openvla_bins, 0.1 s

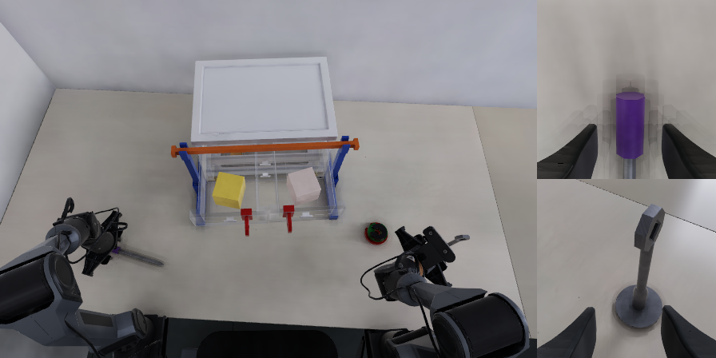R 409 171 850, 72 -17 68, 52 77 -36, 43. L -418 183 916, -11 38 92, 27 -88 39, 42. Camera 937, 0 -41 -91

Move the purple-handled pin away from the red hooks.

128 128 128 128 128 128 110 128 128 130 128 128 128 110
